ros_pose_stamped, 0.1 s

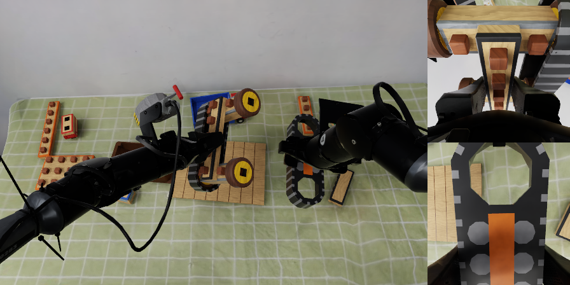R 319 -151 159, 30 16 -94, -8 -98 -19, 63. L 332 30 221, 55 -75 -36, 33 59 -74, 31. Camera 13 -3 711, 54 5 -84, 1 -100 -5
right_pose: {position: {x: 0.3188, y: -0.1511, z: 0.1594}, orientation: {x: -0.984, y: 0.054, z: -0.147, w: 0.090}}
right_gripper: {position: 0.0628}
left_pose: {position: {x: 0.3321, y: 0.0304, z: 0.2212}, orientation: {x: 0.010, y: 0.823, z: -0.453, w: 0.342}}
left_gripper: {position: 0.0312}

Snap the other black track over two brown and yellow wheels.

right_pose: {position: {x: 0.2930, y: -0.1257, z: 0.2234}, orientation: {x: -0.966, y: 0.054, z: -0.182, w: 0.177}}
right_gripper: {position: 0.0495}
left_pose: {position: {x: 0.3322, y: 0.0303, z: 0.2215}, orientation: {x: 0.010, y: 0.823, z: -0.453, w: 0.343}}
left_gripper: {position: 0.0177}
